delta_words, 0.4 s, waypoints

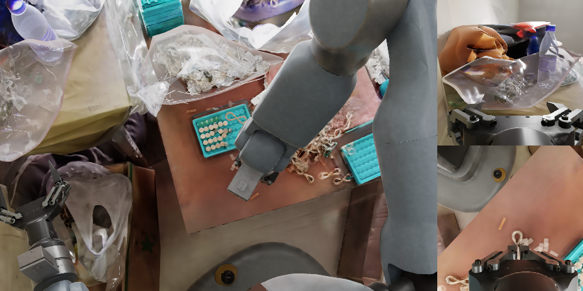R 79 1107 202, 0 100 0, -86 0 51, 5. L -384 964 185, -42 28 86, 90 1 43, 103. Camera 1117, 0 97 24, 100 0 0

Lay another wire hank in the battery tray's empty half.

R left 5 up 48 away 18 cw 10 close 3
